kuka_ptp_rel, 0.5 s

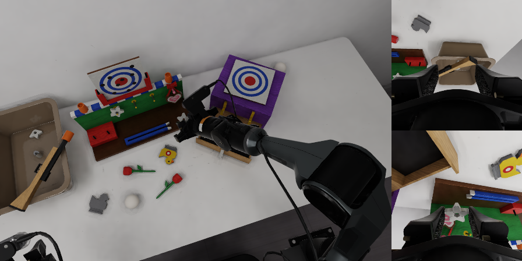R joints 27 114 -66 2 2 1, 447 -72 81, 60 31 -74, -41 91 5, 40. L joints 13 41 -30 -3 46 2, 199 331 209, 61 12 -79, -17 99 2, 55. Camera 130 -7 767, 37 -11 -92, -30 -96 0

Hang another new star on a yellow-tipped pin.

R: PTP_REL {A1 5.10, A2 4.47, A3 1.16, A4 13.46, A5 -21.02, A6 -24.02}
R: GRIP(33.8)
L: GRIP(55.9)
